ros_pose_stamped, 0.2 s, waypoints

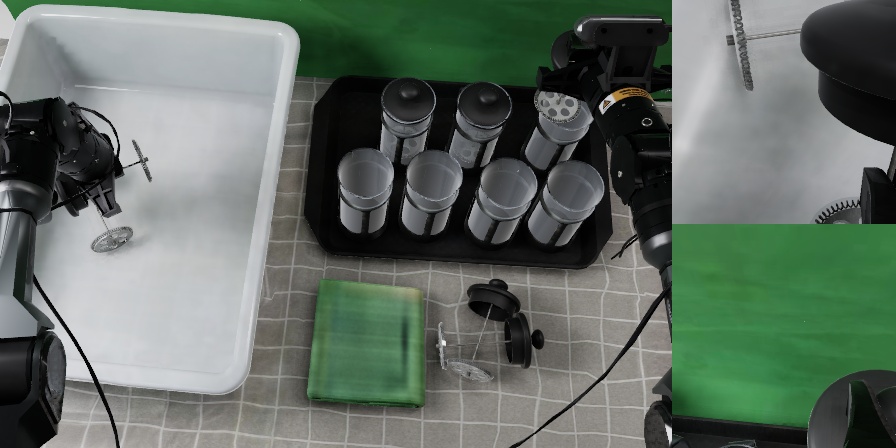R 596 -221 287, 92 11 -39, 11 -99 -2, 26. L 468 348 133, 30 -5 -95, 85 48 24, 4. Camera 14 21 1014, 42 3 -91, 8 -100 0
right_pose: {position: {x: 0.5962, y: -0.2215, z: 0.2872}, orientation: {x: -0.832, y: -0.041, z: -0.552, w: 0.038}}
right_gripper: {position: 0.0257}
left_pose: {position: {x: 0.4680, y: 0.3476, z: 0.1332}, orientation: {x: 0.508, y: 0.848, z: 0.055, w: 0.143}}
left_gripper: {position: 0.0038}

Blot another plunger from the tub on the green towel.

right_pose: {position: {x: 0.6036, y: -0.2341, z: 0.2841}, orientation: {x: -0.837, y: -0.030, z: -0.545, w: 0.031}}
right_gripper: {position: 0.0005}
left_gripper: {position: 0.0000}
